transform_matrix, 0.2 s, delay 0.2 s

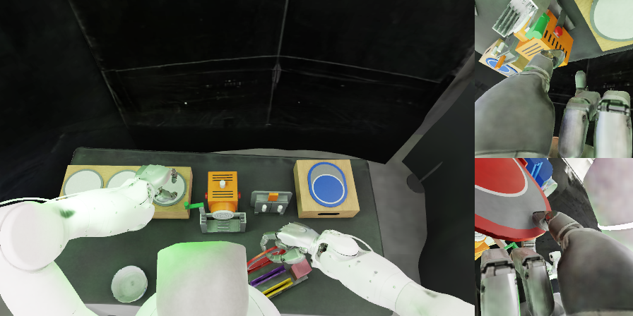R 286 -138 197, -28 68 -68, -92 -39 -2, 4, tips -41 -88 192, -41 -98 191, -26 -78 97, -6 -80 91, 13 -87 80. L 466 151 238, 12 -21 -97, 98 19 8, 29, tips -45 78 195, -45 115 195, -25 78 97, -4 81 92, 15 85 82. Camera 48 -43 1220, 48 0 -88, 4 -100 2
right matrix: 0.280 -0.919 -0.277 0.286 -0.623 -0.394 0.676 -0.138 -0.731 -0.017 -0.683 0.197; gripper: 0.004; thumb: -0.041 -0.088 0.192; index: -0.041 -0.098 0.191; middle: -0.026 -0.078 0.097; ring: -0.006 -0.080 0.091; little: 0.013 -0.087 0.080
left matrix: -0.170 0.978 0.121 0.466 0.959 0.192 -0.209 0.151 -0.227 0.080 -0.971 0.238; gripper: 0.029; thumb: -0.045 0.078 0.195; index: -0.045 0.115 0.195; middle: -0.025 0.078 0.097; ring: -0.004 0.081 0.092; little: 0.015 0.085 0.082

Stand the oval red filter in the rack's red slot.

right matrix: 0.279 -0.918 -0.280 0.285 -0.624 -0.395 0.674 -0.138 -0.730 -0.013 -0.684 0.191; gripper: 0.000
left matrix: -0.171 0.978 0.122 0.466 0.959 0.194 -0.208 0.151 -0.227 0.082 -0.970 0.238; gripper: 0.032; index: -0.045 0.114 0.195
